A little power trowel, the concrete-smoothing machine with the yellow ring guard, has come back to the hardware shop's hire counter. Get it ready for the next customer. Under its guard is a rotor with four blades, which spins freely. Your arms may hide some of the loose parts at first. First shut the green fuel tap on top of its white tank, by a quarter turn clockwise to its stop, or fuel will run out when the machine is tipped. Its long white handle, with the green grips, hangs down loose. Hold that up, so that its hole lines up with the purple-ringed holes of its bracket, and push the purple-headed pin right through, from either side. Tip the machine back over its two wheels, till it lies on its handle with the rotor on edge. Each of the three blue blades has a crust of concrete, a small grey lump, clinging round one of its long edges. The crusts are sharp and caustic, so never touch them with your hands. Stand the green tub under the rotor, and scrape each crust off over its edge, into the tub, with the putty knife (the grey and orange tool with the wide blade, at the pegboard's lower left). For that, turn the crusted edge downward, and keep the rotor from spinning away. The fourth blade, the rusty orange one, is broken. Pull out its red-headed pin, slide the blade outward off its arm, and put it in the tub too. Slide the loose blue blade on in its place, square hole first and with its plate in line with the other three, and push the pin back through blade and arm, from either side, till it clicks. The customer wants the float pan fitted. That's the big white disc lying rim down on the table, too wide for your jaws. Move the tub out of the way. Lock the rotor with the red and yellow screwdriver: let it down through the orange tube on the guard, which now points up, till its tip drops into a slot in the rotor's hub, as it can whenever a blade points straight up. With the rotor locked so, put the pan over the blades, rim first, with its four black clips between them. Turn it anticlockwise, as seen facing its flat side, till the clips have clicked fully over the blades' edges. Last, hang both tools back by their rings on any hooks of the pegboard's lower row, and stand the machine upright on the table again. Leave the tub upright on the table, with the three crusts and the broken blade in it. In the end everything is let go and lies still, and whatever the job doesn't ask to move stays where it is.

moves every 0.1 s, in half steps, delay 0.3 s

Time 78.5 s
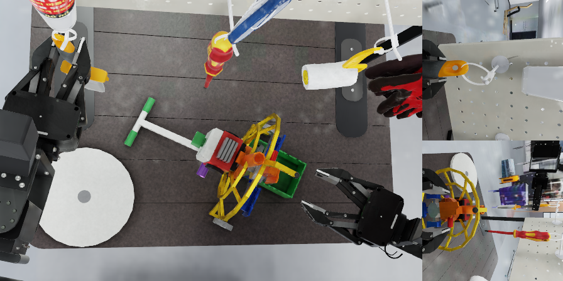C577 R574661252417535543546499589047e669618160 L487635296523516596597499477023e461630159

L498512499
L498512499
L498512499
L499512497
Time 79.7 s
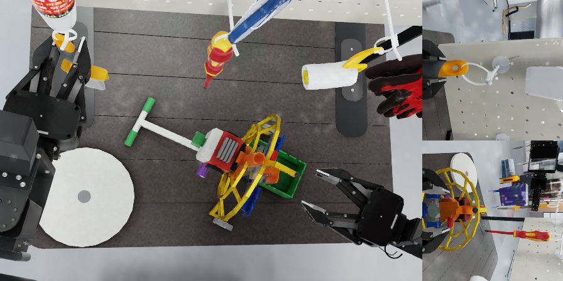C577 R574661252417535543545499589046e668619161 L488635296523515596597499477024e461631159

R465510515 L493498471
R469510513 L486492442
R478508497521500490493 L490492433499506512500
R483506479544500479493 L503494436500512522500
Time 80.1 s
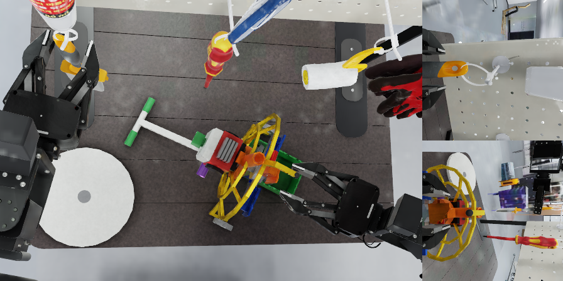C577 R566665255415535541543500590040e662623164 L488635295523515596597499477044e460630157

R481512458549498475495 L525498447501522537495
R482516456550496476500 L543502455502528550495
R481522458550496476500 L553504459503532556493
R483526461550498474500 L557506459502534557495
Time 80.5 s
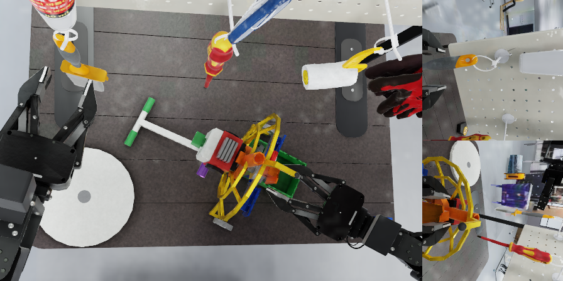C577 R561666254421533551543470585033e660625164 L489634282529518594594514468042e452626148

R483528464550498474500 L556506461500534556494
R485530468550498476500 L556502461501534554500
R488536472550500476500e481522482 L553500461503534556493
R489542473550500474500e475524483 L556500461503534556495
